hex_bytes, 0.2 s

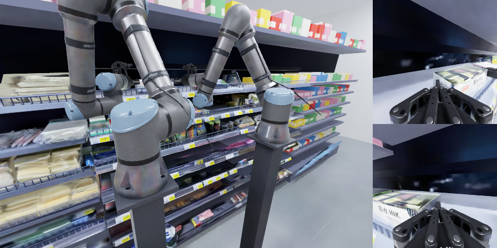R -93 56 1111, -77 8 63, 64 3 77, 0. L -320 54 969, 6 7 100, 100 -5 -5, 0. Camera 732, 0 31 95, 100 0 0

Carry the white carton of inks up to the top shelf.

7E9801802800800800FFD7E87FF802800800800FEC
